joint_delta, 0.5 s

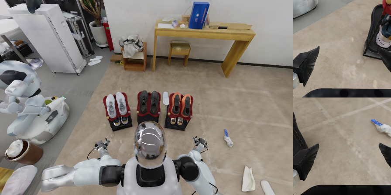R joints -104 56 43 112 54 1 40, 315 -571 310, 65 -60 -46, -68 -73 -1, 93. L joints 64 -8 28 -122 -70 -37 -64, 358 449 340, 78 41 -47, 46 -89 0, 93. Camera -128 24 1557, 64 -4 -77, -7 -100 0

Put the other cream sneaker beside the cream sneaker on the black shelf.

R462497556524533478506501 L500500500500500500500501
